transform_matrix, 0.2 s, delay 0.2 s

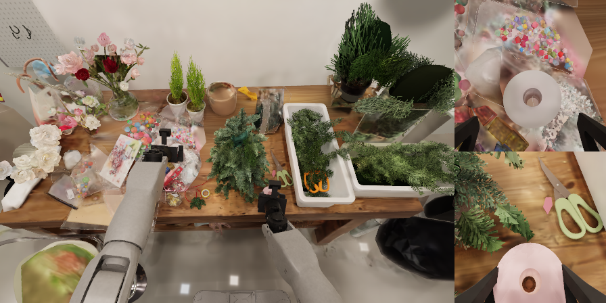R 514 -109 72, 79 -7 -61, -9 -100 0, 55. L 704 313 113, 67 -5 -74, -7 -100 0, 88. Base. Head 0 57. Camera 159 58 949, 54 1 -84, 0 -100 -1
right matrix: 0.606 -0.091 0.790 0.514 -0.058 -0.996 -0.070 -0.109 0.793 -0.003 -0.609 0.072; gripper: 0.055
left matrix: 0.738 -0.074 0.671 0.704 -0.052 -0.997 -0.053 0.313 0.673 0.005 -0.740 0.113; gripper: 0.088
base: 0.000 0.000 0.000
head: 0.000 1.003

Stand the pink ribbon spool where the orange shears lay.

right matrix: 0.605 -0.086 0.791 0.514 -0.054 -0.996 -0.067 -0.102 0.794 -0.003 -0.608 0.072; gripper: 0.014
left matrix: 0.738 -0.074 0.671 0.704 -0.052 -0.997 -0.054 0.313 0.673 0.005 -0.740 0.113; gripper: 0.090
